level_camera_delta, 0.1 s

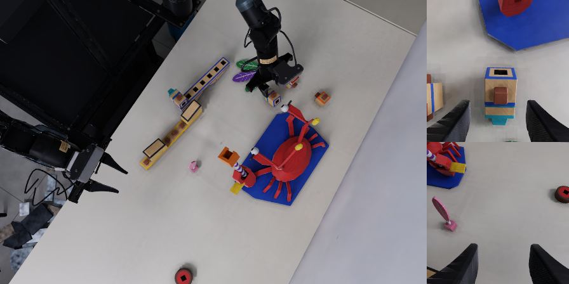R -233 744 66, 70 63 -33, -41 -2 -91, 42. L 183 894 365, 25 92 -31, -78 0 -63, 51. Camera 964, 0 98 21, 100 0 0

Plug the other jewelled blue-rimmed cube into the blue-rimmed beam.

R501492499498499497501 L502511493499501500501
